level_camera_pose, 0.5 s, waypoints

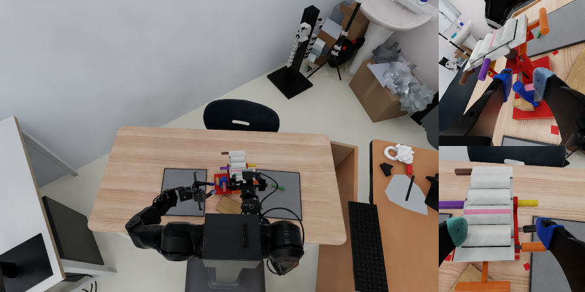R 92 1046 418, -3 50 87, 100 0 3, 74. L -46 1082 374, 94 19 29, 13 57 -81, 23. Camera 1246, -2 88 47, 100 2 0
R523762354497550587600500503074 L488771343594519529513557419023

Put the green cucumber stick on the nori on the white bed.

R545765351508549587600500491075 L486771347597511523516541410023
